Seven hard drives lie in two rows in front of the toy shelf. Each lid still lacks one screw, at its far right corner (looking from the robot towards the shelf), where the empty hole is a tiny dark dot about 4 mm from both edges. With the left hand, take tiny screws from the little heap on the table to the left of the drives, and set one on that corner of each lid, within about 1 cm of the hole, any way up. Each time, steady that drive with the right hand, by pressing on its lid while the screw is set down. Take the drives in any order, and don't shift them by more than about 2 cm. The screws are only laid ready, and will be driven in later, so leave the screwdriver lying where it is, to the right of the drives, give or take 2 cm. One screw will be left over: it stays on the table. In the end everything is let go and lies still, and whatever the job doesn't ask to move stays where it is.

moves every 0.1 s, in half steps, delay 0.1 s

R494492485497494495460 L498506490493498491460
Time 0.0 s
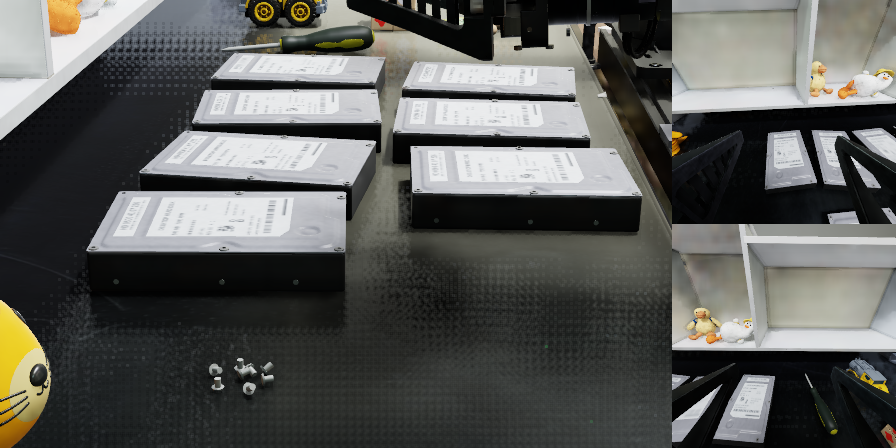C521 R515520526400502509509500600093 L503527410401508515516505599092

R491486468496488489460 L493510479488494484460
R477468438493478481460 L488514462479492466460
R466440416489474480460 L484500449474492460460
R454438394490472476460 L477496438475494454472
R446444380490472474478 L474502435479500452491
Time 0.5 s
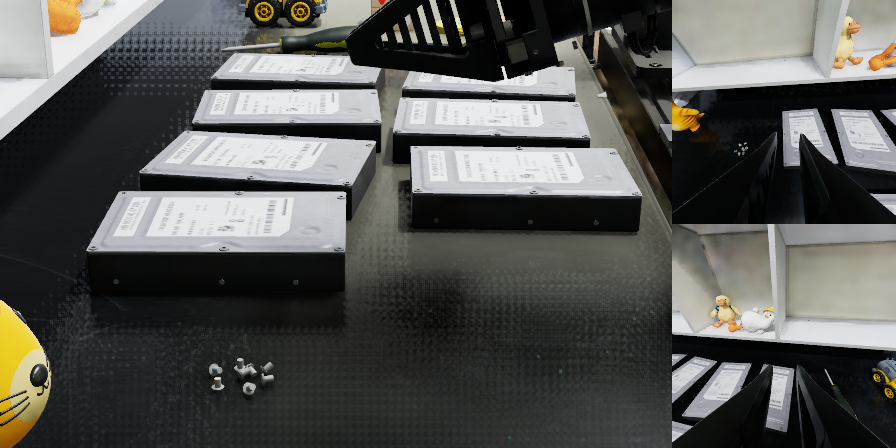C521 R511519514402518494494502600014 L501535401406535504508511599018

R443458370493476477500 L471510429487504451500
R446468364495478479500 L467514426495508455500
R455482359499480482500 L468524420506510460500
R461488356498482484500 L468532416511510465500
R472500356500484486500 L474542433512512477500
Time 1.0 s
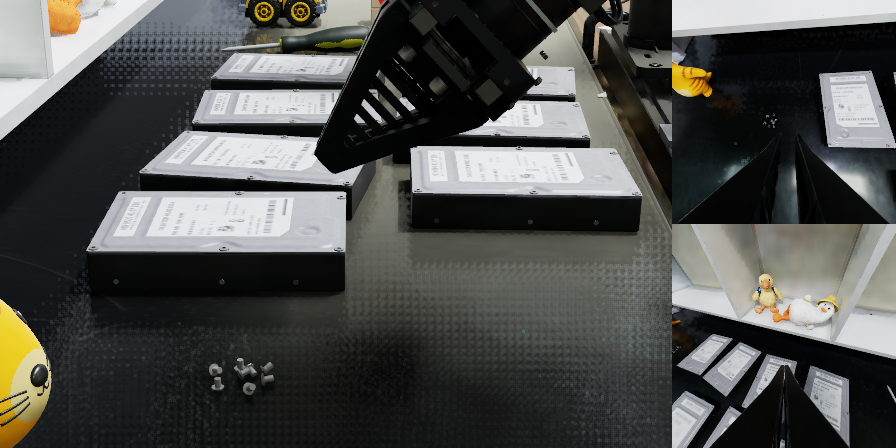C521 R501519483413541473472504596000 L499547381430572498504507600013

R478506353500486488500 L475544452509512491500
R488518354502488490500 L479532477504512503500
R496526356503488492500 L481522491501512506500
R505534359503488494500 L486508500499510508500
R511542360503488494500 L495506503501508504500
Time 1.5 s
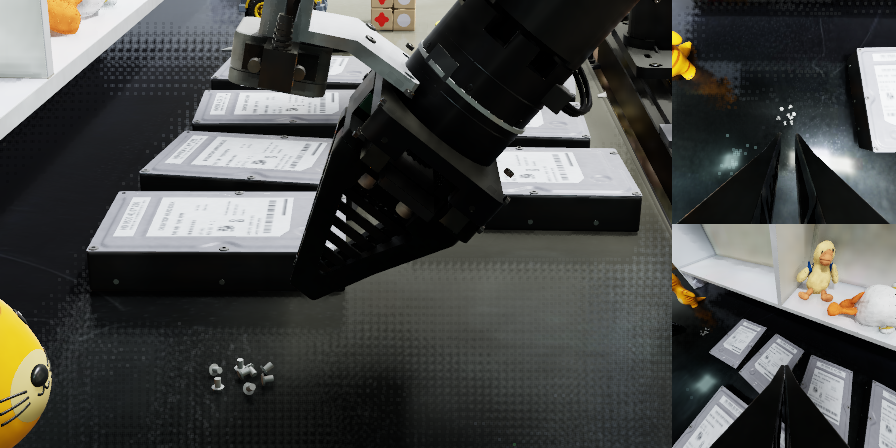C521 R500528452424554463457502590000 L496557373438578503507501600013

R516554367505490495500 L499502504502506502500
R520564372505492497500 L497500504502504502500
R508568396502494498500 L495500503
R494568420500498500500 L497500504
R481552451 L497500504
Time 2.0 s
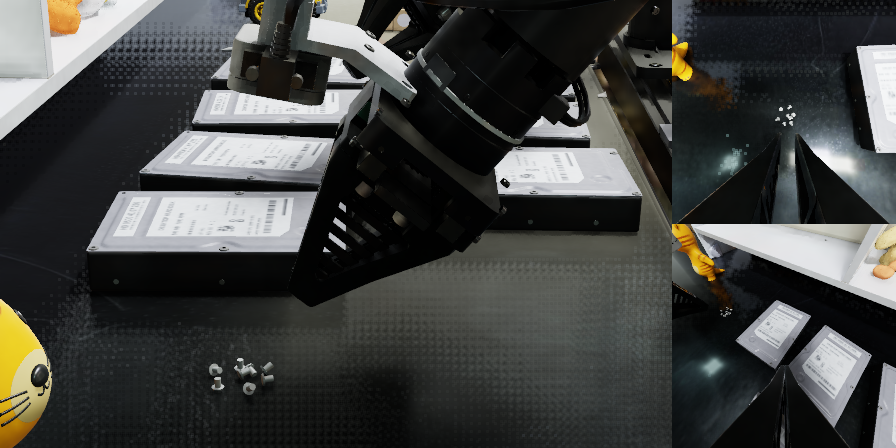C521 R505545427432561459448499585000 L496558373437578504508501600013

R477538468
R483512477495502503500
R486496484495502503500
R488488486495502505500
R488486486495502505500
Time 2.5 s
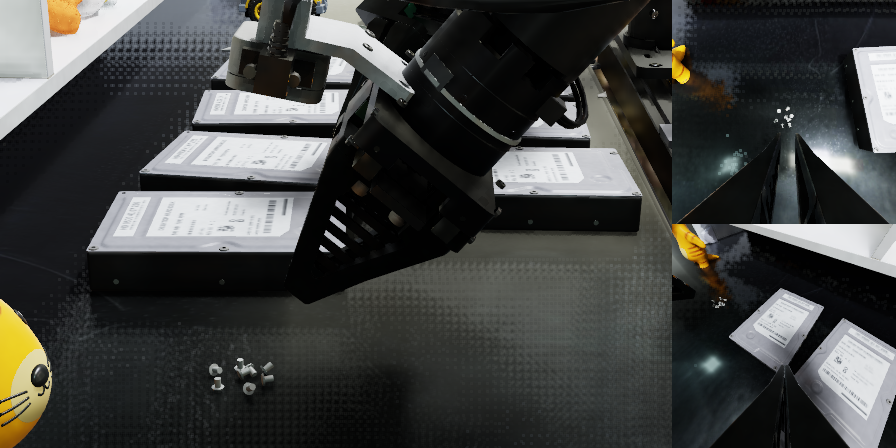C521 R504553424432562460448499585000 L496558374437577506509500600013

R488488488
R490492488
R491492491
R494496497
R496498499
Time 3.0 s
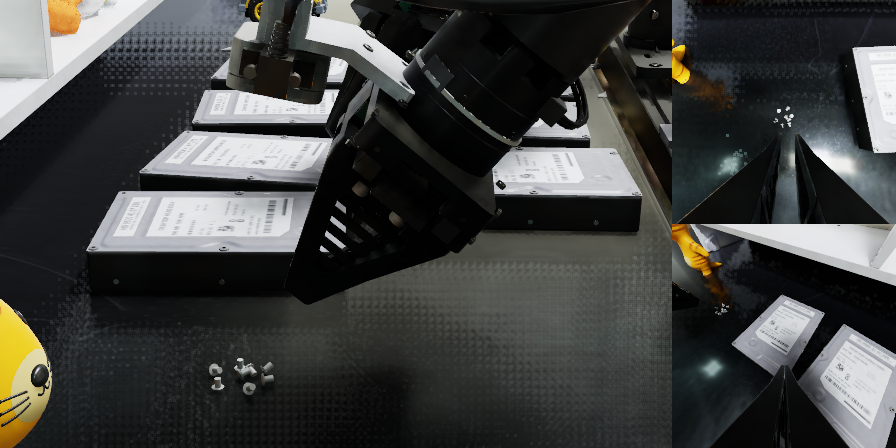C521 R502552422431560459448500586000 L496558374437577506509500600013

hold
hold
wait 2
L491500495500490502500
L481500491500482502500
L472504488502458500500
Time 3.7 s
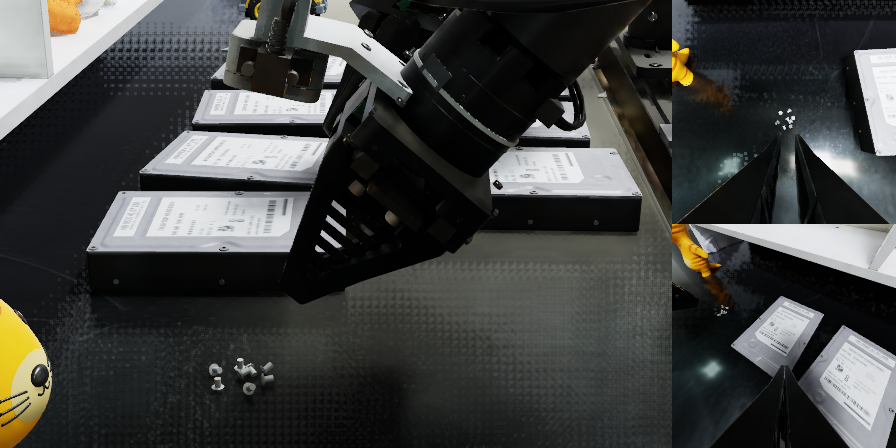C521 R502552422431559459449499586000 L495557373435576504508502600013

L465510489504440499500
L464516482507424497500
L469522475507412497500
L482526471505418497500
L489522468502426500500
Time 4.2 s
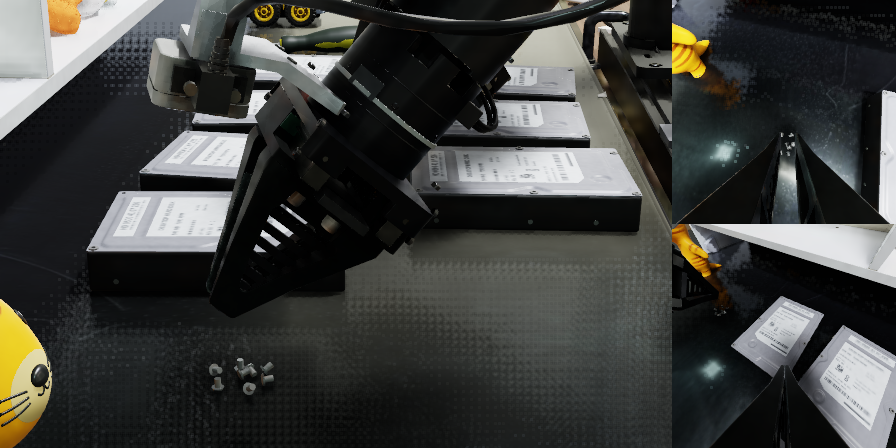C521 R502552422431559459449499586000 L487560373436576485477500597013

L495516469498446502500
L498514475497462504500
L498504484497478504500
L502502490498486502500
L503500496498492500500
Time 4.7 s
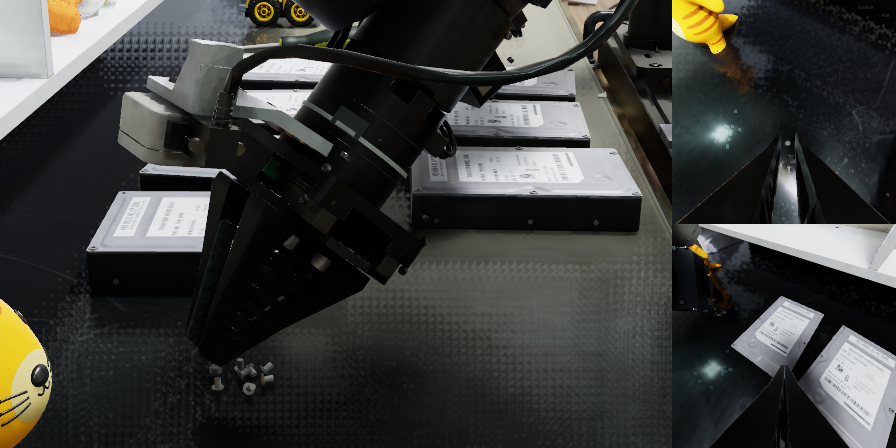C521 R502552422431559459449499586000 L486564369442576470454499589013

L501500496496494499500
L500500498496494499500
hold
hold
hold
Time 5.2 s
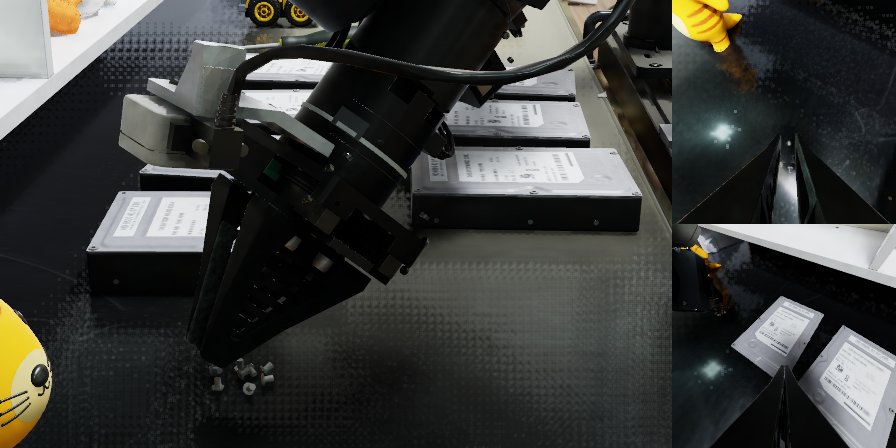C521 R502552422431559459449499586000 L486564369443575468452500587013

hold
hold
hold
hold
L500508502502502498500
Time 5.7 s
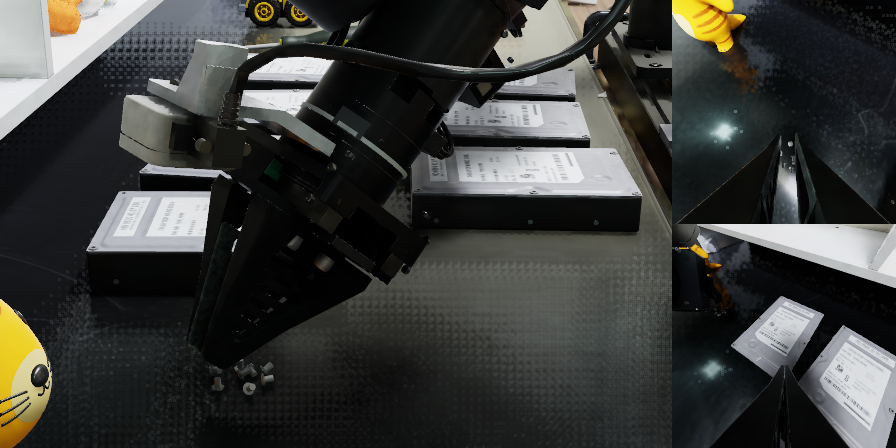C521 R502552422431559459449499586000 L486564369443575467450501587013

L499512504
L499518506503502496500
L501514506
L501514504503502496500
L500514502
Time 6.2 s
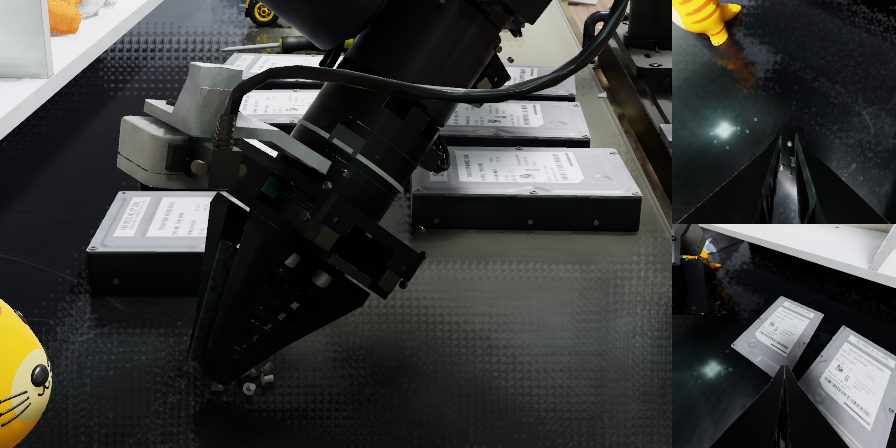C521 R502552422431559459449499586000 L486567369444576467451501587013

L500516502503502496500
L502510502
L500504502
hold
hold
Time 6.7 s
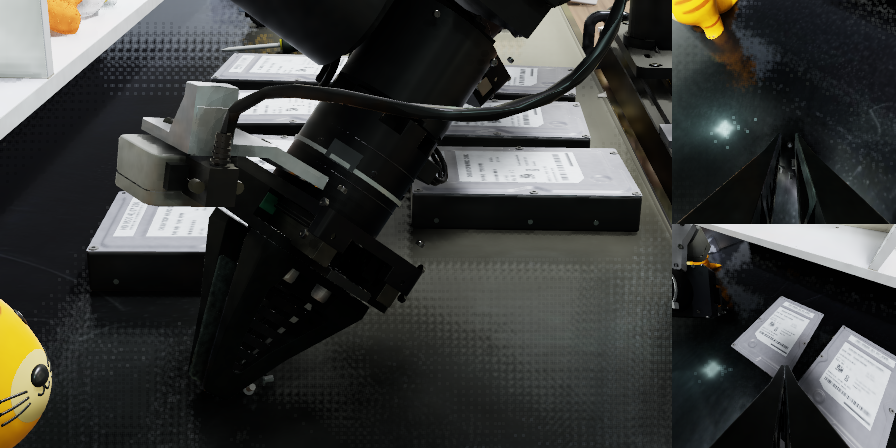C521 R502552422431559459449499586000 L486568369445577467451502587013

hold
hold
L500502502502502500495
L500500502500500500495
L500502502500502500495
L500502502500500500495
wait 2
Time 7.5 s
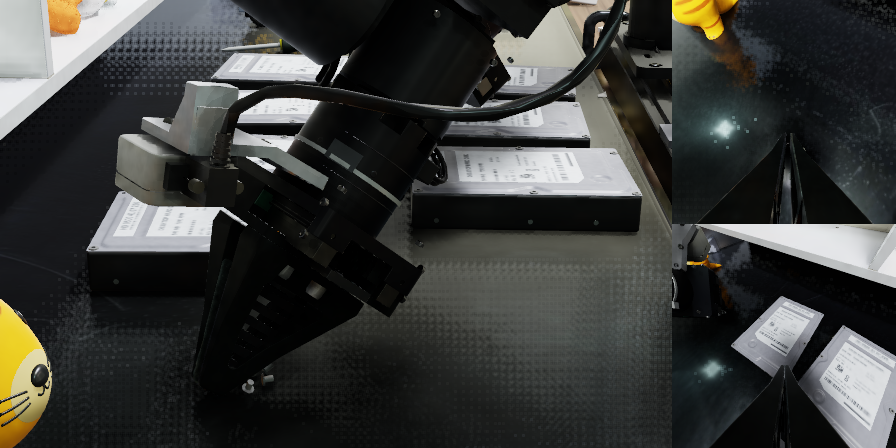C521 R502552422431559459449499586000 L486568369445577467450502587004

hold
L496486499499500504508
L490472498498500510500
L486458498496500514500
L483446495495500517500
L480444523497500510500
L478450553498498502500
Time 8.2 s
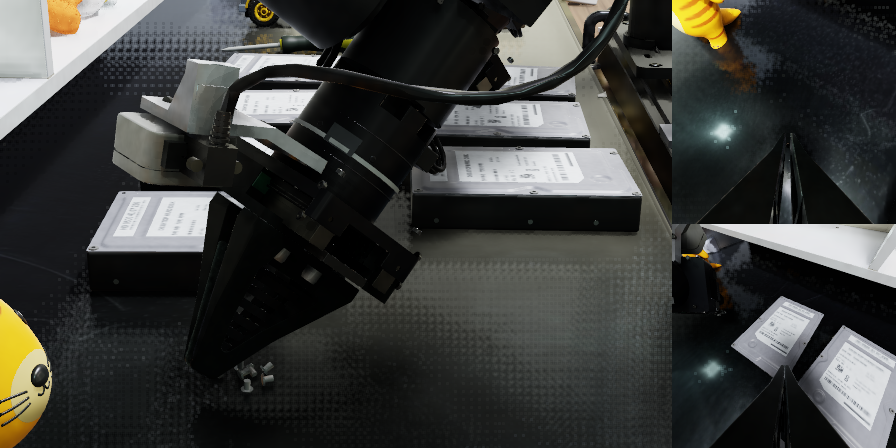C521 R502552422431559459449499586000 L485566370443576468451501587004

L468446562498496502500
L460436549497490508500
L467442519496486512500
L474450498496486514500
L482460485494488513500
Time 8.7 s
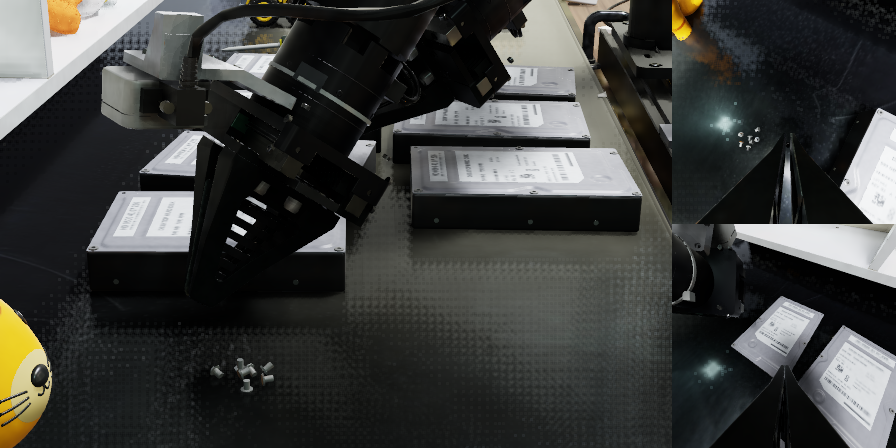C521 R502552422431559459449499586000 L483563383449581472455502589004

L484462487494490513500
L481464489494492513500
L481464491494494511500
L483468491496496512500
L489478494497498508500
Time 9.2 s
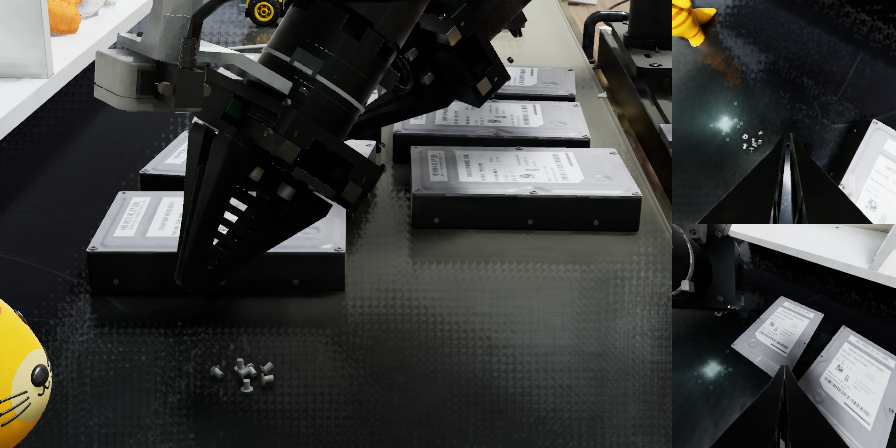C521 R502552422431559459449499586000 L482561382447579468451502587004

L496490497
hold
hold
hold
hold
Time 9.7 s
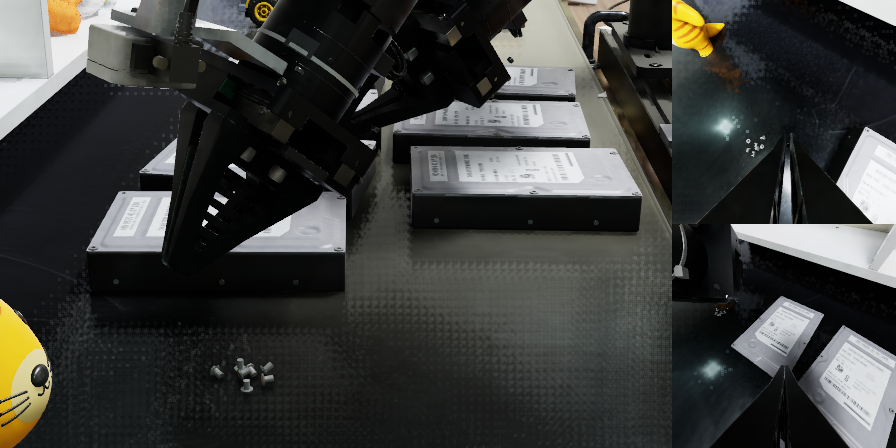C521 R502552422431559459449499586000 L481558381446577467450502587004

hold
L495490509500514500500
L491478519500526500500
R495510491 L483464534500550500500
R489520482 L479456545500570500500
R487532482 L476462553500586500500
R488538484 L475470559500596500500
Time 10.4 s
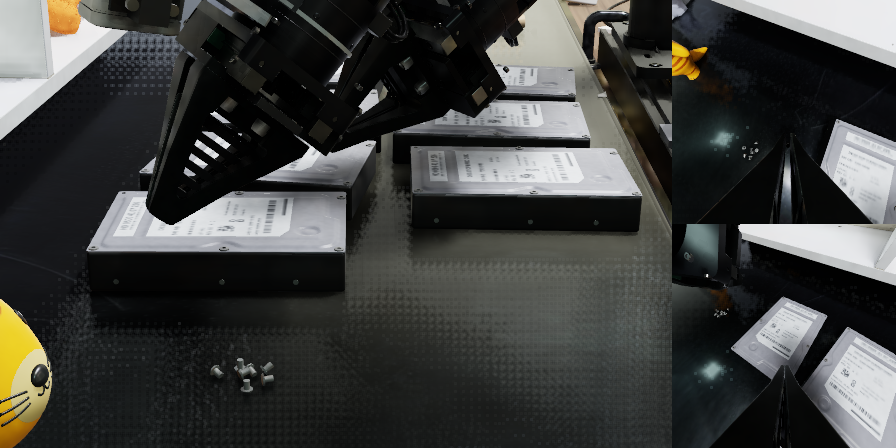C521 R501553420431559459449500586000 L478552385439576479470502595004

R495532491 L474484567500602500500
R499526496 L473492573502606502500
R500516500 L474506575504606503500
R500516500 L480518576504606501500
R502518502 L480524578506606503500
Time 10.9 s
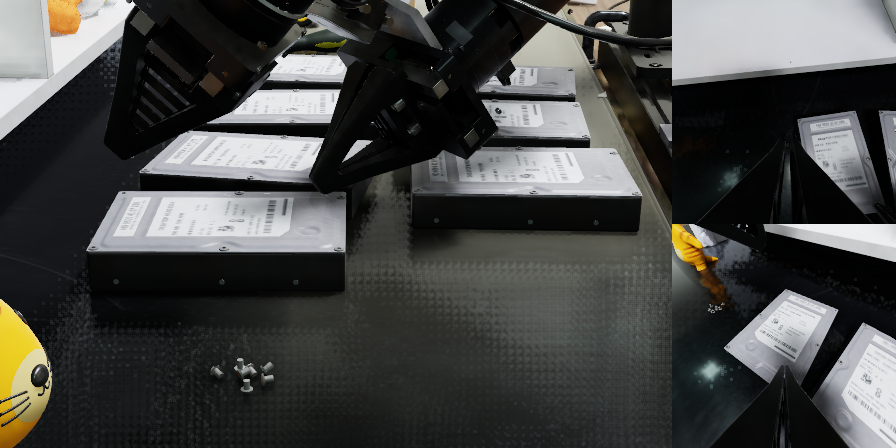C521 R500559418431559458449500586000 L472548396437576515526502597004

R504520503 L478524576505606505500
R503514505 L479528570507600507500
R503512507 L480532566508594511500
R503512507 L483528558510576512500
R503512505 L488526549510560512500
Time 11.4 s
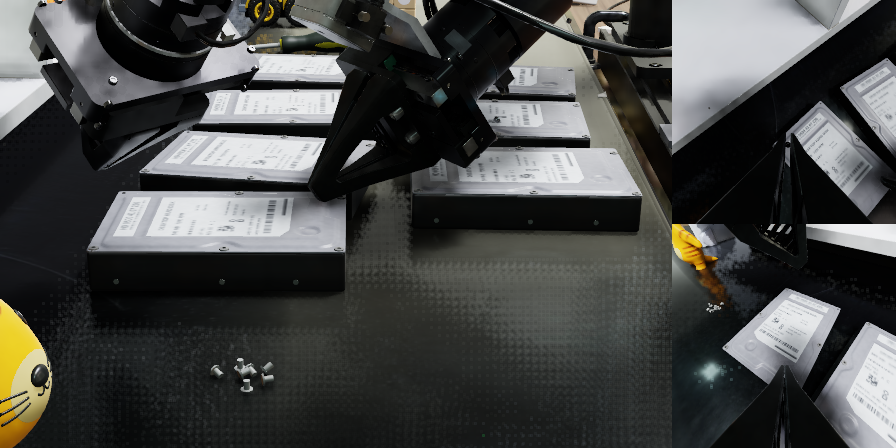C521 R500560418430558458449500586000 L466553407458578547574499567004

R505512505 L496516538509540509500
R505512505 L502512527509526505500
R503512507 L507510519510516502500
R503512507 L508512515510510498500
R503512505 L508514515511508496500
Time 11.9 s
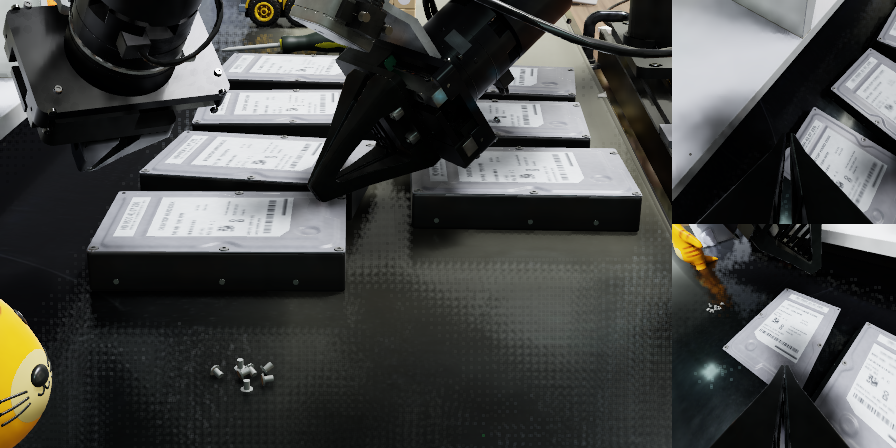C521 R500560418430558458448500586000 L464554411464575555586504552004

R505512505 L508514513511508496500
R503510507 L508512511509506497500
R503510507 L505504507504504499500
R503510505
R505510505
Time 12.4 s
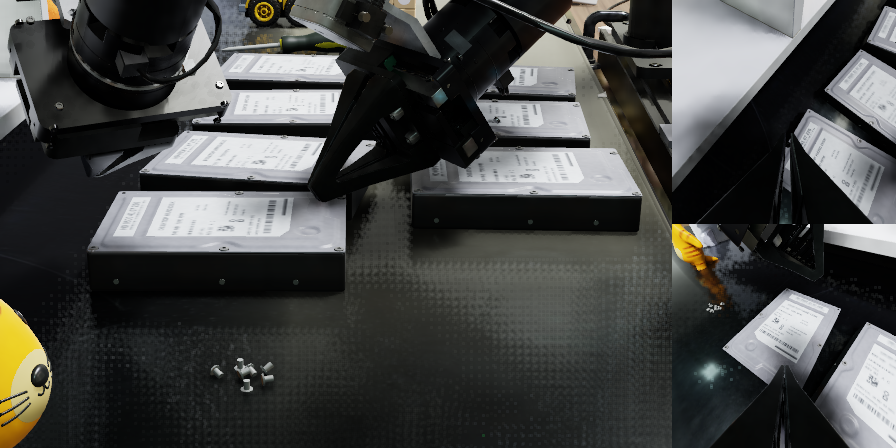C521 R500560418430558458448500586000 L465555413467574559587501548004

R503510505
R503510507
R503510507
R503510505
R503510505
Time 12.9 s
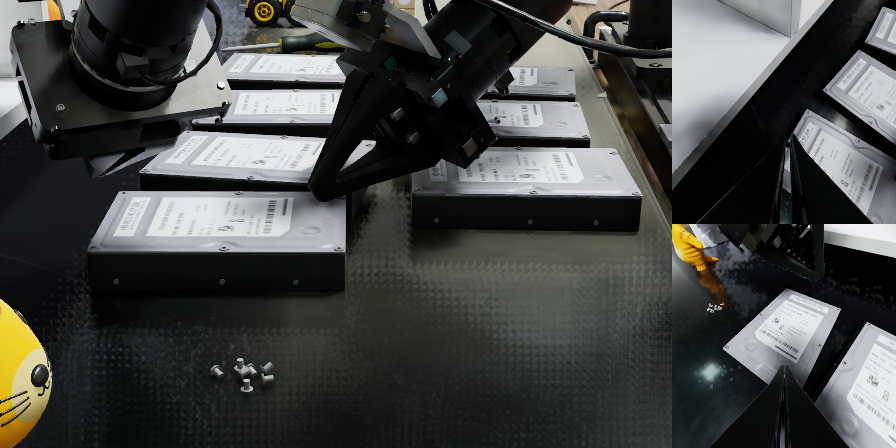C521 R500560418430558458448500586000 L465555413467573559588500548004

R503508505
R503508505
R501508504
R501508504
R501508504 L501504518500498502500
R503508505 L504506539499498504500
R503508505 L513514561500498502500
R503508505 L524518568500496498500
R503508505 L519516547501494496500
R503508505 L514514526501492494500
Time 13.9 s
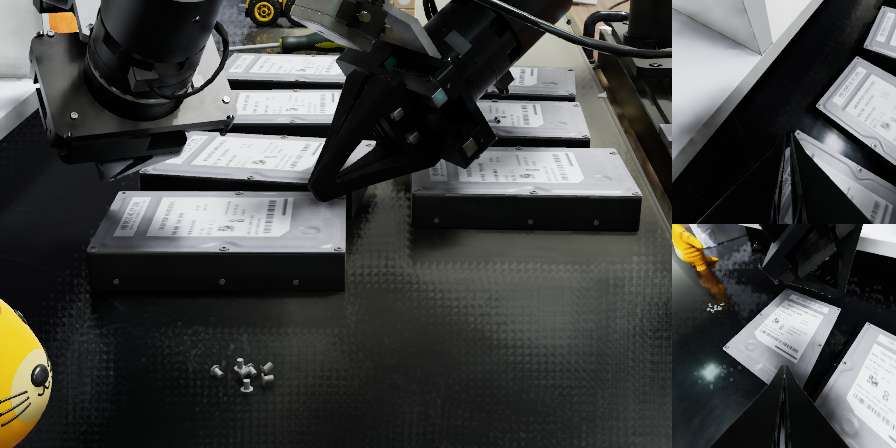C521 R500560418430558458448500586000 L465559423467572560589503546004

R503508505 L509512505499492494500
R501508504 L510514502499494494500
R501508504 L510514500
R503508505 L510514502
R503508505 L510512502
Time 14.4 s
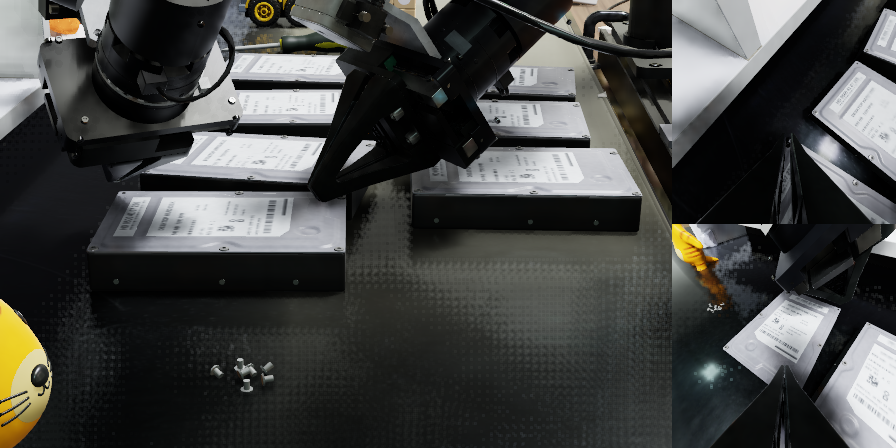C521 R500560418430558458448500586000 L466560425466573560588501548004

R503508505 L510512502
R503508505 L510512502
R503508505 L510512502
R501508504 L510512502
R503508505 L508508501
R503508505 L504504501
R503508505
R501508504
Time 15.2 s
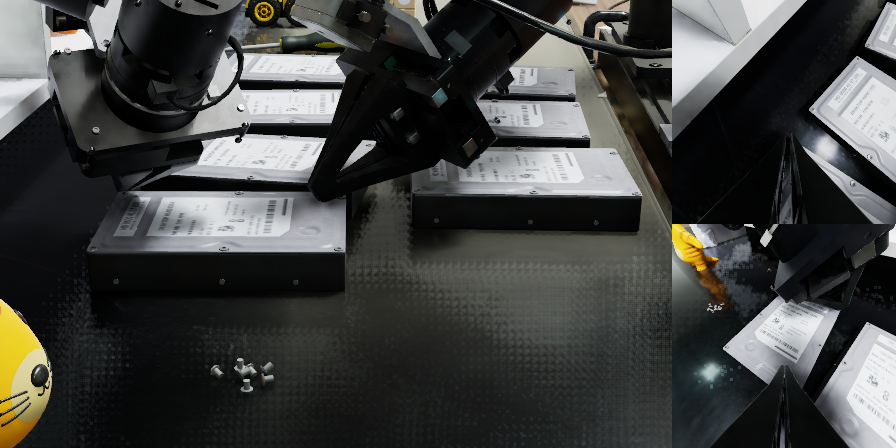C521 R500560418430558458448500586000 L467562425467574559587500549004

R503508505
R503508505 L500498500500500502520
R501508504 L500498500500500502520
R501508504 L500498500500500500511
R503508505 L498496500
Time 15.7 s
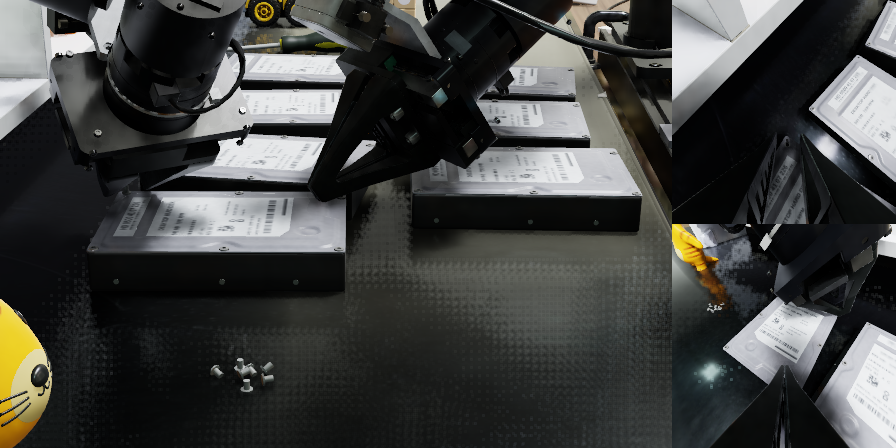C521 R500560418430558458448500586000 L467562425467574559587500549023

R503508505 L494480499501500506500
R503508505 L492466499500500510500
R503508505 L486450500500500516500
R503508505 L482436499499500520500
R500494502500500500500 L494416471496488514500
R500480500498500502500 L511406441493476505500
R511458508500500500500 L529418393488456498500
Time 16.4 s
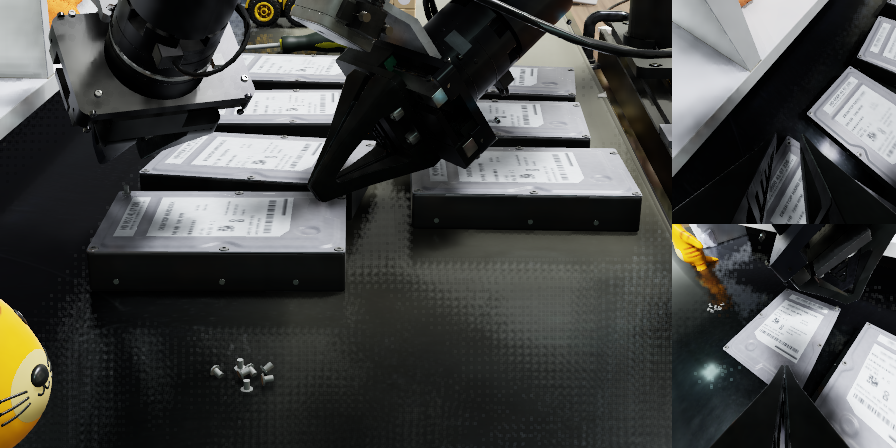C521 R500560418430558458448500586000 L468555424464573558586503550023

R522436516502500498500 L537440352483440495500
R521416536 L552478332482428485495
R512398542491502505500 L563506328483424479495
R509396572485502508500 L561540337485426477495
R507394596480502511500 L560562347487432478495
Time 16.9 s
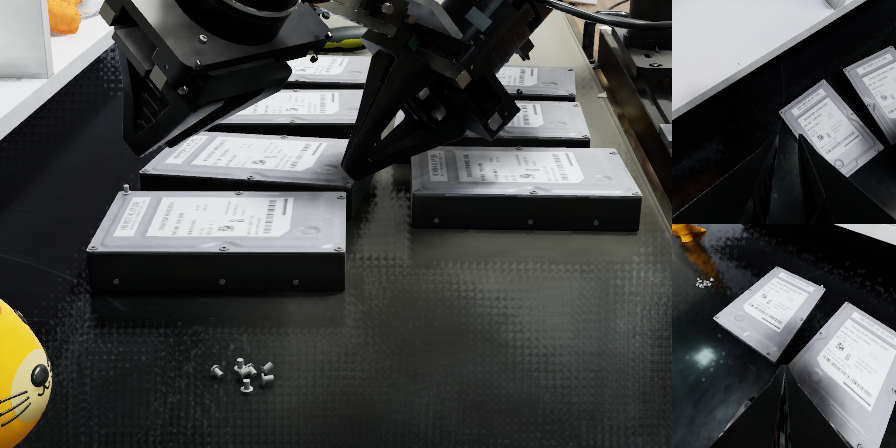C521 R506559428435567464448494585000 L477548395451581533559503580019

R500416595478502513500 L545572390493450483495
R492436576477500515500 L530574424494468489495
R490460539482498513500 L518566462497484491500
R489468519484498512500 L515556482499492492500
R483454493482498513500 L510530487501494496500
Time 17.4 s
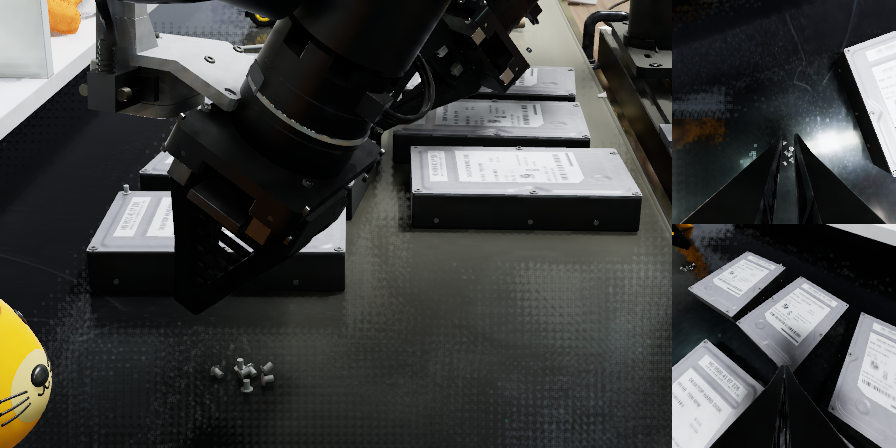C521 R510558449435566464449496586000 L483562377452586516537503593012

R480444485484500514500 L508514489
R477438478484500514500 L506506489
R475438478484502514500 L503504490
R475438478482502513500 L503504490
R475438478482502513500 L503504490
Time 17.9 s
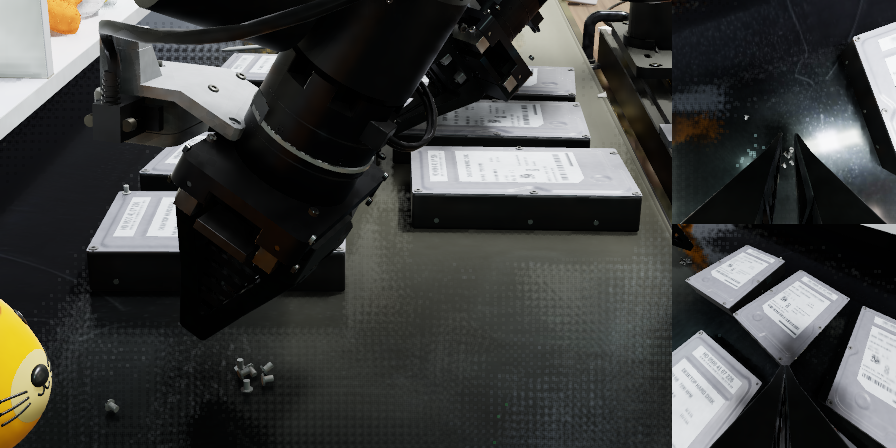C521 R511559450435566463447496585000 L484564377452586516536503593012

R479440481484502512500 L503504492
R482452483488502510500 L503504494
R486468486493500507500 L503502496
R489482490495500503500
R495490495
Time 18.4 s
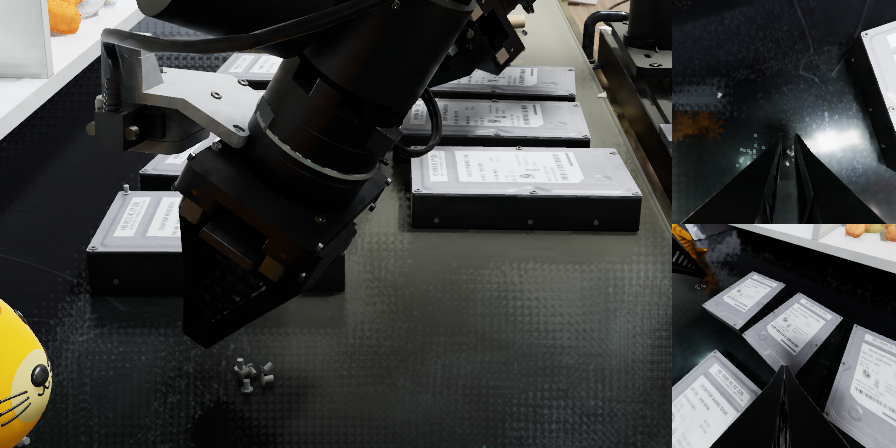C521 R508553448432561459448499585000 L485564375452587515534503594012

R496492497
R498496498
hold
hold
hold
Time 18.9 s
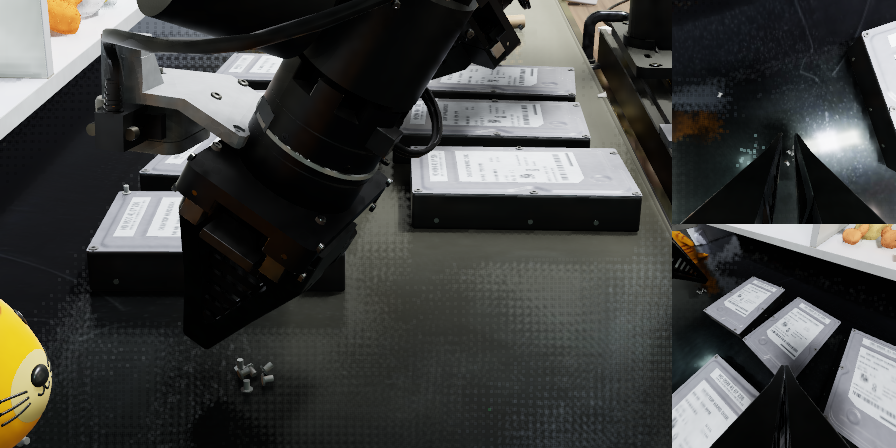C521 R508552448431560458448500585000 L485564375452587515534503594012

L489498492500490502500
L480496483501480504500
L472496473503462507500
L467496467505446507500
L465496464507432509500
L469500465509424509500
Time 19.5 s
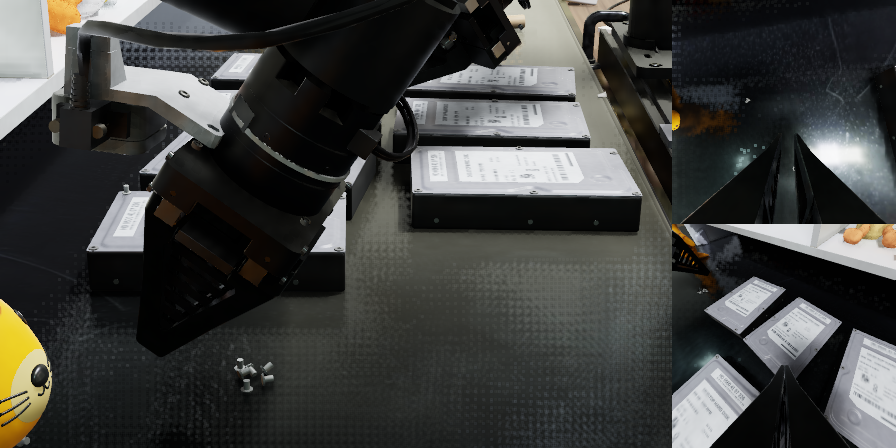C521 R508552448432560458448500585000 L479563369444583504515506599012

L470502469509420509500
L471502465509416509500
L470502461507418509500
L468500457502418510500
L464492456498432510500
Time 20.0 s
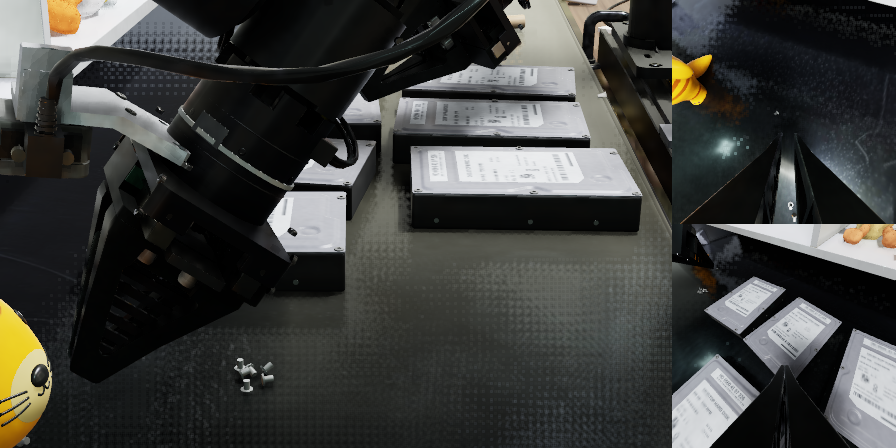C521 R508552448432560458448500585000 L473564363443580480469501595012

L456480455494444513500
L461482462494462513500
L468492473494478511500
L476492484495488507500
L479486491495494505500
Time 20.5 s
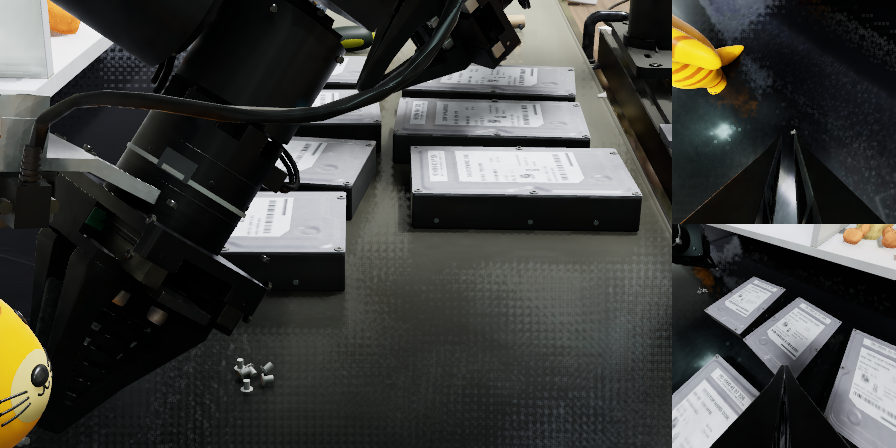C521 R508552448432560458448500585000 L469567357448578465444501583012

L479480495495498505500
L476478496495498505500
L476478496495500505500
L476478496495500505500
L484484498
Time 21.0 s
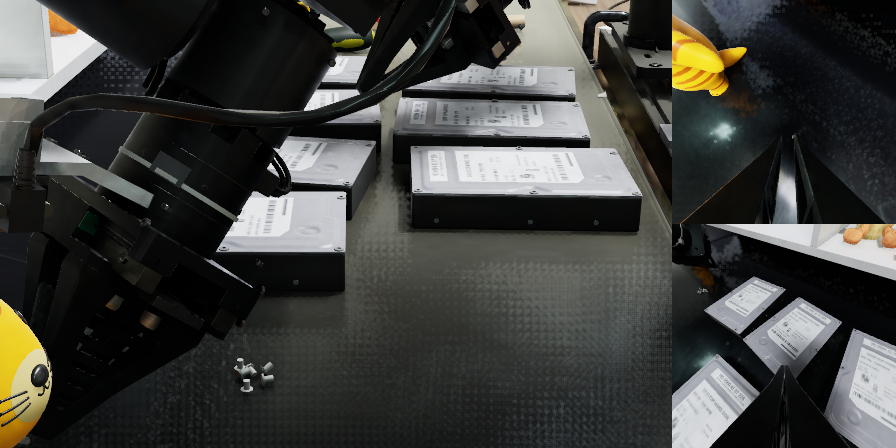C521 R508552448432560458448500585000 L468566356448577463443501582012

L492494501
hold
hold
hold
hold
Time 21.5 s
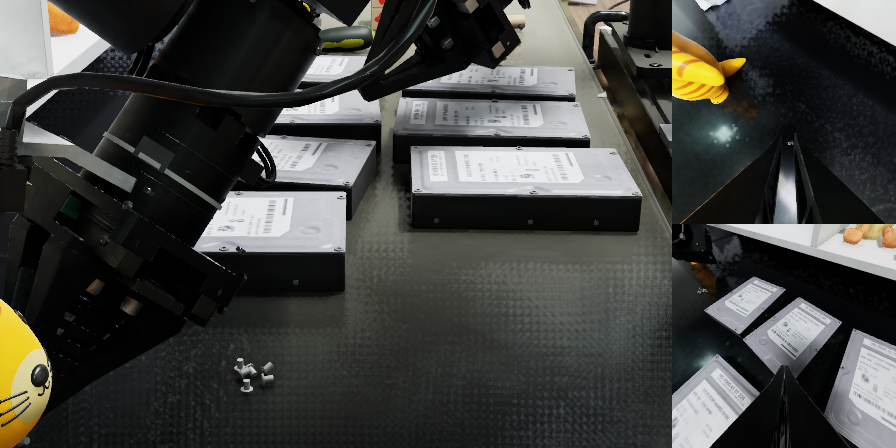C521 R508552448432560458448500585000 L467564356447576462443501582012

L500506502
L499512504502500498500
L499518506
L497512506
L497512504500502500500
L498512502
L500514500500500498500
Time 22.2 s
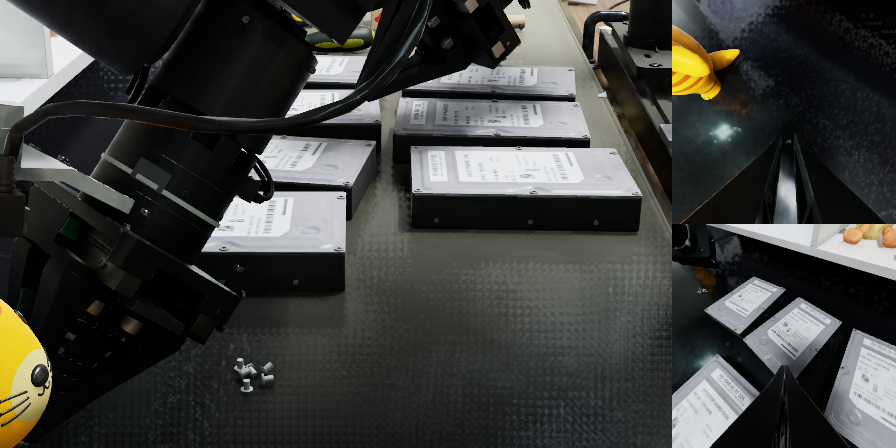C521 R508552448432560458448500585000 L467567357448577463443502582012

L502512500
L500504500
hold
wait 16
L500502500500502500495
L500502500500502500495
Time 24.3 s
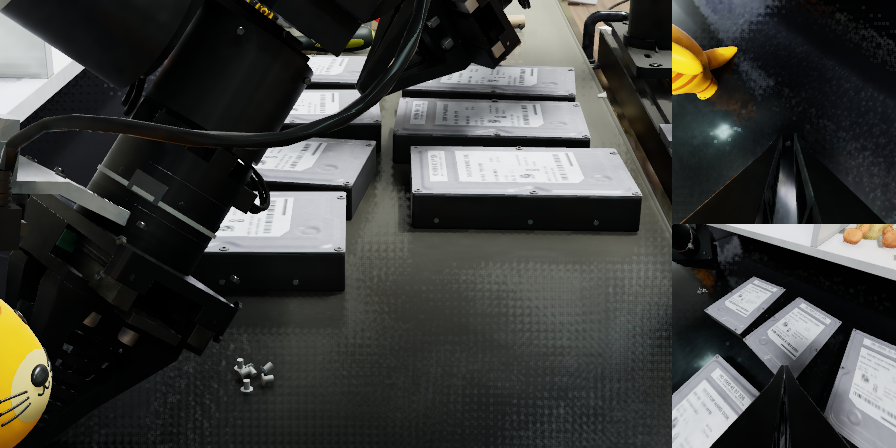C521 R508552448432560458448500585000 L466568357449577463443502582009

L502504502502502500495
L502502502502502500495
L502504502
hold
L502502502500500500508
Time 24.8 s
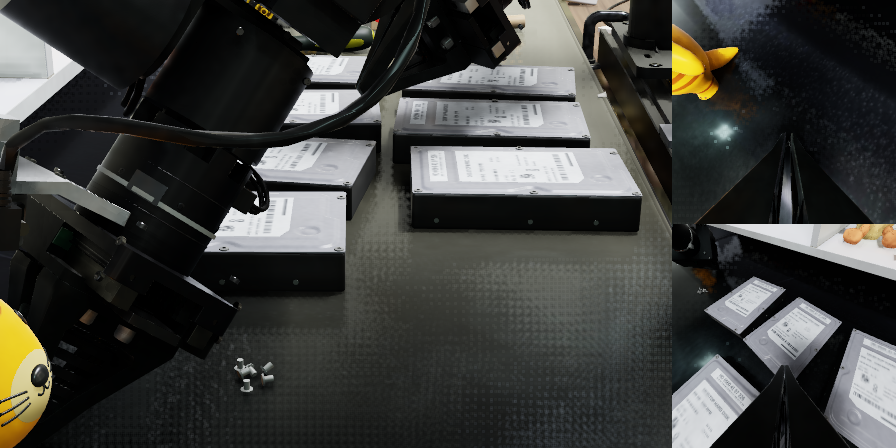C521 R508552448432560458448500585000 L466568357449577462443502582005

L498484500499500504500
L494466499498500510500
L490448497496500514500
L486432496495500517500
L494432527496500512500
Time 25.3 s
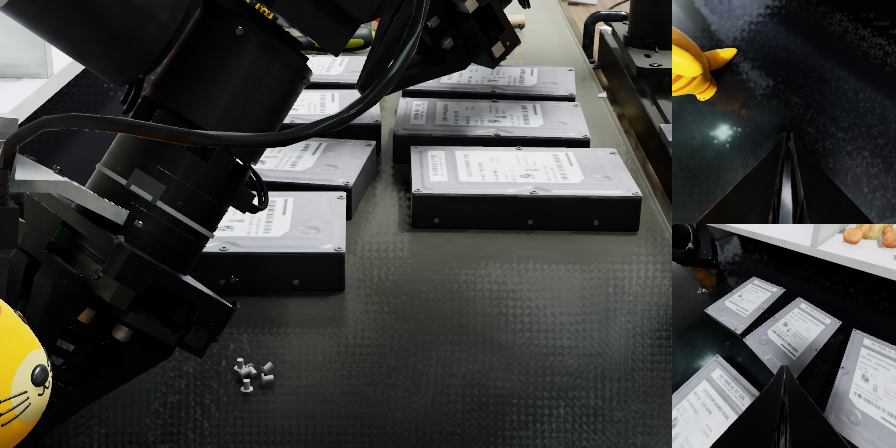C521 R508552448432560458448500585000 L466567357447577463444501583005

L503440559498498502500
L507452574500496498500
L504454565500492502500
L498452528497488508500
L493452503494488511500
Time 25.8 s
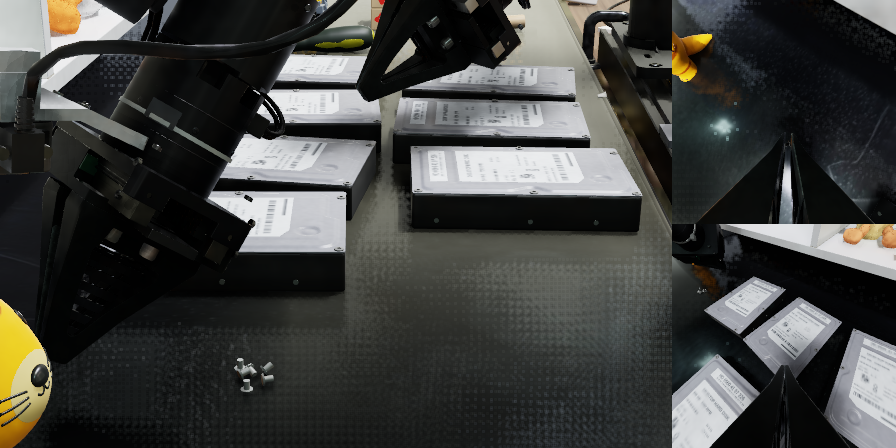C521 R508552448432560458448500585000 L468565371451581467447502585005

L492454489494488513500
L490454488494492513500
L489454490494494511500
L489456490494494511500
L489464492495494509500
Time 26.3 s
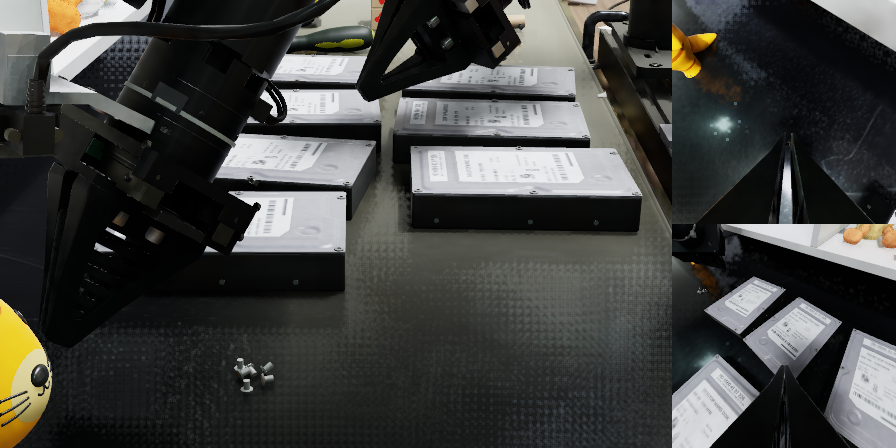C521 R508552448432560458448500585000 L468563371451580465445502583005

L491476495497496508500
L494488497
L498494500
hold
hold
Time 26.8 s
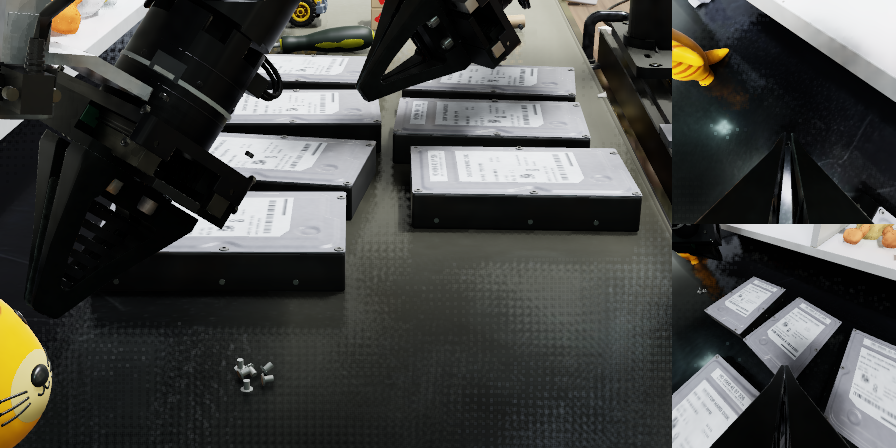C521 R508552448432560458448500585000 L467559370449577463443502582005

L499480518500512500500
L500460536500524500500
L499446575500548502500
L496446605499568504500
R492510497 L503468624500584500500
R486522496 L514496630499592496500
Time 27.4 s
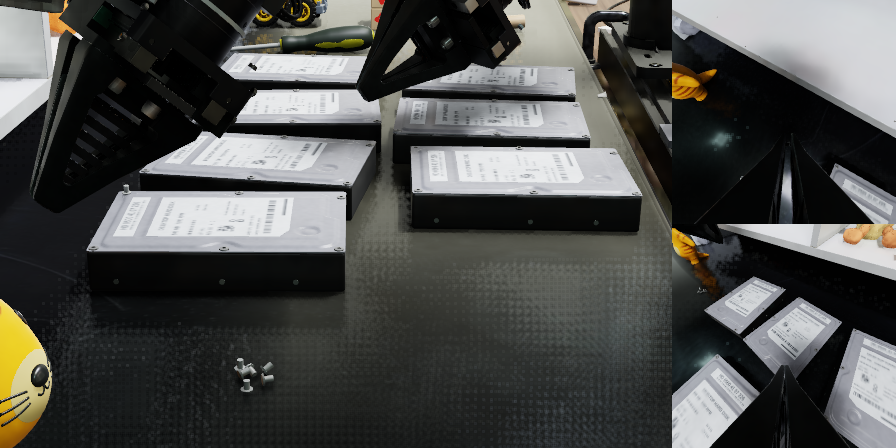C521 R507552448432560458448500585000 L466547381438574474461500592005

R483534493 L525522629499596492500
R489540494 L529534630500598490500
R495534495 L526532632499600492500
R498528498 L528528632499600494500
R500522498 L530530632501602494500
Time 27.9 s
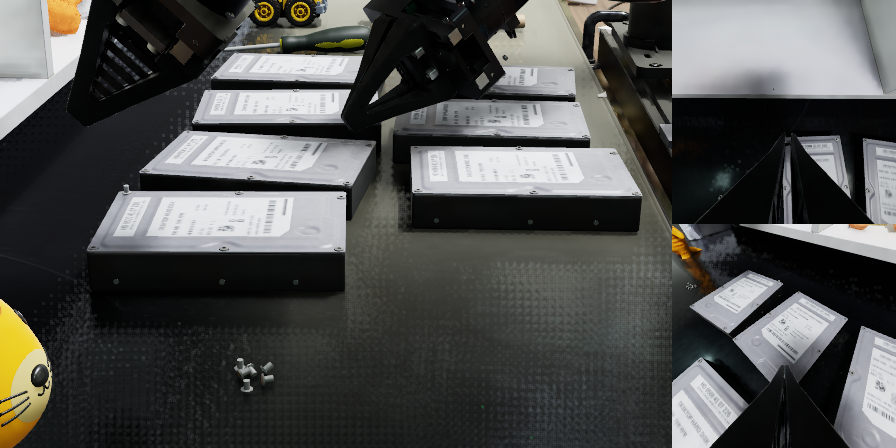C521 R505557447431559459449500586000 L466545404433574509515502599005

R502522500 L526528632503602496500
R504522503 L519528637504602499500
R506522503 L517526640504602501500
R506520503 L519534639506596501500
R507518505 L520542633506588501500
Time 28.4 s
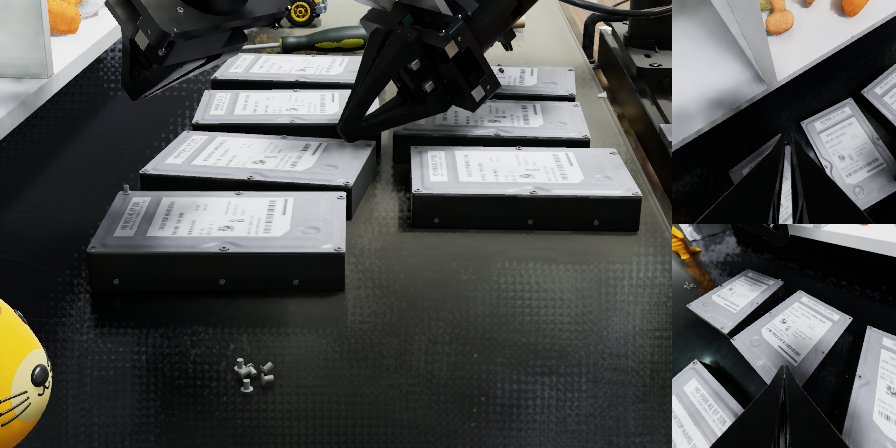C521 R504559446431559458448500586000 L469548429451575543568502573005

R507516505 L522546609506570499500
R507514505 L521544584506556499500
R507514505 L517532549506536499500
R507514505 L514524526507522497500
R507514505 L512520516507514495500
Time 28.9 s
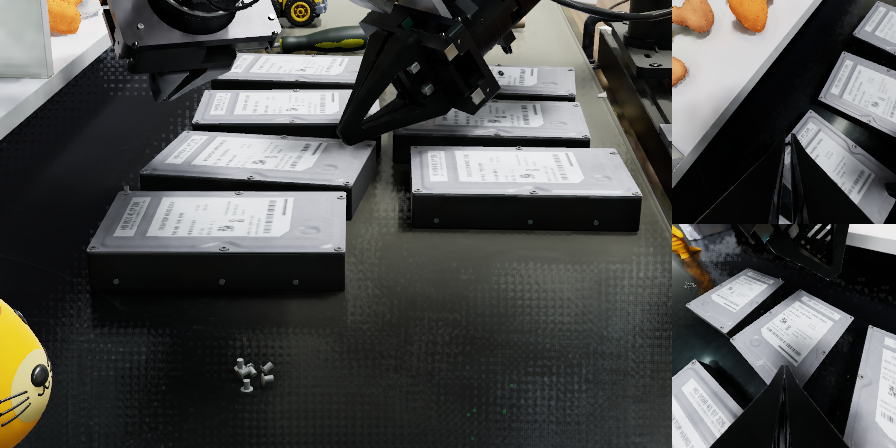C521 R504559446431559458448500586000 L470553446467575558589504545005

R507514507 L510518514507510495500
R507512507 L510520512505510495500
R507512507 L511520510505508493500
R505512507 L509516509505506495500
R505512507 L505508507503504496500
